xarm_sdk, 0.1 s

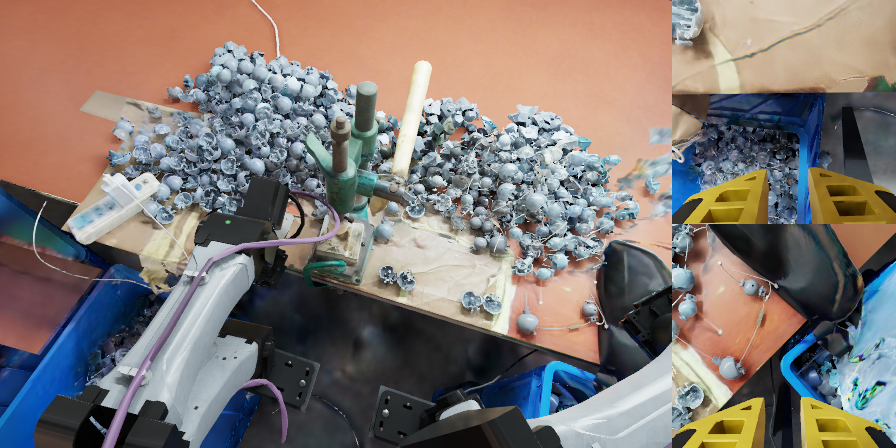R 180 -358 208, 29 -29 -91, -71 -71 0, 13. L 157 216 71, 19 26 -95, -2 -96 -27, 16. Camera -35 1 702, 44 14 -88, 31 -95 0
right.set_servo_cartesian([179.9, -357.9, 207.6, -180.0, -24.0, -45.0])
right.set_gripper_position(121)
left.set_servo_cartesian([157.3, 216.1, 70.5, -164.1, -10.2, -4.0])
left.set_gripper_position(148)

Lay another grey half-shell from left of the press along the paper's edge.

right.set_servo_cartesian([179.9, -357.8, 207.6, -180.0, -23.9, -44.9])
right.set_gripper_position(117)
left.set_servo_cartesian([209.8, 238.4, 81.4, -165.0, -16.0, -7.9])
left.set_gripper_position(147)
